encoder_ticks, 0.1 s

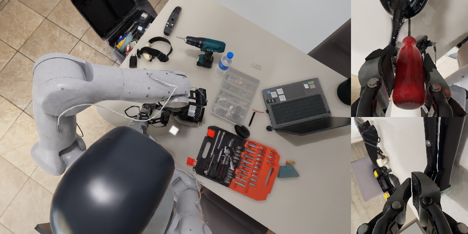R joints -61 -97 10 -87 49 19 -72, 344 191 48, 80 25 -54, -52 -15 -84, 0. L joints 117 90 -127 -101 -61 -6 -50, 357 44 223, 0 -1 -100, -80 -60 0, 32. Camera 199 -61 1086, 14 10 -99, 56 -83 0
1351,940,2164,1064,2610,2268,1224,0,3374,3068,608,899,1355,1983,1479,32

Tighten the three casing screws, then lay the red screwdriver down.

1347,942,2164,1068,2617,2274,1224,0,3375,3075,600,896,1428,1917,1487,0
